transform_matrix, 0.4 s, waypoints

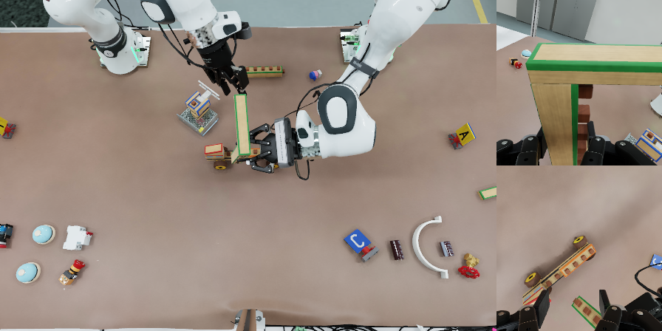R 368 -19 312, 28 32 -91, 48 77 41, 60. L 528 -2 257, -3 -93 -36, -96 -7 28, 44. Camera 861 37 1038, -35 -2 -94, -1 100 -2
right matrix: -0.833 0.479 0.277 0.368 0.549 0.774 0.316 -0.019 -0.063 0.415 -0.908 0.312; gripper: 0.060
left matrix: 0.288 -0.957 -0.032 0.528 -0.350 -0.074 -0.934 -0.002 0.891 0.280 -0.357 0.257; gripper: 0.044

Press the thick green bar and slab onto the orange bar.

right matrix: -0.903 0.102 0.417 0.334 0.286 0.868 0.406 -0.032 -0.321 0.486 -0.813 0.306; gripper: 0.059
left matrix: 0.425 -0.900 -0.094 0.498 -0.441 -0.115 -0.890 0.001 0.790 0.420 -0.446 0.264; gripper: 0.003
